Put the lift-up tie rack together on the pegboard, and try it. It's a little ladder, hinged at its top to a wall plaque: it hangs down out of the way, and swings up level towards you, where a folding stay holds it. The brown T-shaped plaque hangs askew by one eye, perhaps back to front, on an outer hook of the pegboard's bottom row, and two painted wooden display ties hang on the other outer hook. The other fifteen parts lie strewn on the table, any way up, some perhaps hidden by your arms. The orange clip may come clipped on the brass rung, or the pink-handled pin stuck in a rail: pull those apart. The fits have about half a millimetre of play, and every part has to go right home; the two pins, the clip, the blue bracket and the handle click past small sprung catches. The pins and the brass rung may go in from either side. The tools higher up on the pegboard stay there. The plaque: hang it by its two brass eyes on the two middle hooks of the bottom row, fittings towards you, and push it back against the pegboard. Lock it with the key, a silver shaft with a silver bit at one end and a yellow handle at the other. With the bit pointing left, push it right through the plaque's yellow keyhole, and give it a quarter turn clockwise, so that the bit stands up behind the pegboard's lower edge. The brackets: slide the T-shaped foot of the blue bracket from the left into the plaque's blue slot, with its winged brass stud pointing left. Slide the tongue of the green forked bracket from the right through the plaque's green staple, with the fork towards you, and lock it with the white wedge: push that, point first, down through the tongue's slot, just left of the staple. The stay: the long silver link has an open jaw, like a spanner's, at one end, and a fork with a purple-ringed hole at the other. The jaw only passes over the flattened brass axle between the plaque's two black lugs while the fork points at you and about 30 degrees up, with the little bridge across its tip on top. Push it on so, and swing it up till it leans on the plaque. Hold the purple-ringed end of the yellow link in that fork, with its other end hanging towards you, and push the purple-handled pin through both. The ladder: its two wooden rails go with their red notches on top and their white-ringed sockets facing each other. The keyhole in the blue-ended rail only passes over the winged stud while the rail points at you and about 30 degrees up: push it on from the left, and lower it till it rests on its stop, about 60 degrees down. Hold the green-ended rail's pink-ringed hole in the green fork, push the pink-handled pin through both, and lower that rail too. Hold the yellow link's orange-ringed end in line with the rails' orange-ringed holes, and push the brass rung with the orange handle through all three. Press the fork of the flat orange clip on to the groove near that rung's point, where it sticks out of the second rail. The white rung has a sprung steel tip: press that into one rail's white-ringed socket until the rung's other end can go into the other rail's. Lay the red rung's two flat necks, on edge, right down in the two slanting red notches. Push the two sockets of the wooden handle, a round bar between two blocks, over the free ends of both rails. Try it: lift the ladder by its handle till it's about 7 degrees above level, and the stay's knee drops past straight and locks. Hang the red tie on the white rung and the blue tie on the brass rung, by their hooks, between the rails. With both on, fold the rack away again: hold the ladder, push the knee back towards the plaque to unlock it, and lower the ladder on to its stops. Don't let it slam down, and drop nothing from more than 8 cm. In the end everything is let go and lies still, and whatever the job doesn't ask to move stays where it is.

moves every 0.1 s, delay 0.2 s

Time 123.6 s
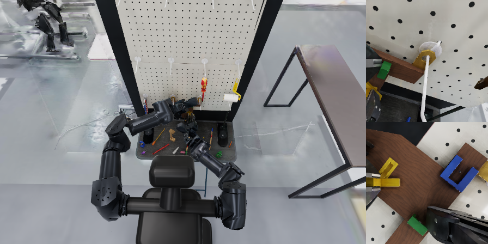C556 R515780451502500600582443498012e560755328 L510755454543561566535556425000e427710362

R501500500501500518490e499500500 L497496505
R501499500500500517490 L496496505
R500500501500500517490 L496496506
R501500501501501517490 L497496505
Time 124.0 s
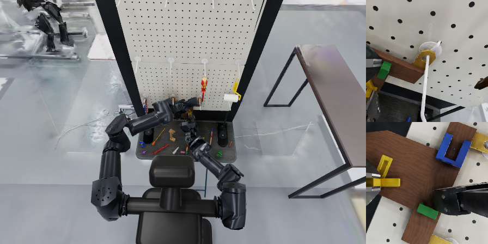C556 R514780451502500600594467498012e558757327 L510755454543561566535556425000e427710362

R501500500501501518490 L497496505
R500500500500500518490 L496496506
R501500501500500514490e497499501 L496496506
R501500501500501511490e500498503 L496496505
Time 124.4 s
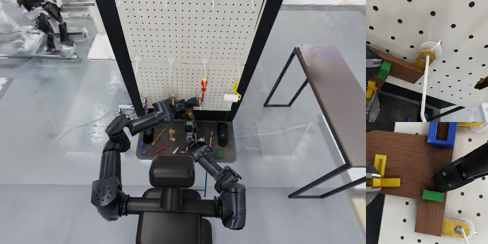C556 R514780451502499600600492498012e555758326 L510755454543561566535556425000e427710362

R501500501500501504490 L497496505
L497496505
L496496506
L496496506
